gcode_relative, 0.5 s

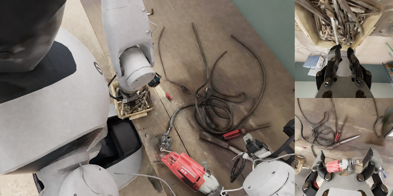R 460 -348 220, 55 14 -82, 26 -97 1, 120. L 168 5 86, -20 1 -98, 8 -100 -2, 17. Camera 145 -233 775, 14 30 -94, 91 -42 0

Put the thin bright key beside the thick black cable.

T2 G91 G1 X-4.9 Y-6.0 Z-11.3 A-0.3 B0.2 C0.5 S15.9
